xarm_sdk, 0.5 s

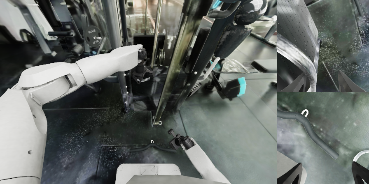R 341 -222 304, 25 16 -95, 57 -82 1, 71. L 661 61 727, -2 0 -100, -92 39 2, 46. Base. Camera 158 63 1213, 63 1 -78, 0 -100 -2
right.set_servo_cartesian([340.6, -221.9, 303.9, 179.6, -17.3, 34.6])
right.set_gripper_position(670)
left.set_servo_cartesian([661.2, 60.6, 726.6, 178.9, -0.4, -113.1])
left.set_gripper_position(431)
base.move(0.0, 0.0, 0.0)

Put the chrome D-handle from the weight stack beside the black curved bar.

right.set_servo_cartesian([340.6, -222.0, 303.9, 179.7, -17.2, 34.7])
right.set_gripper_position(682)
left.set_servo_cartesian([664.6, 61.6, 724.8, 179.4, -0.4, -113.0])
left.set_gripper_position(402)
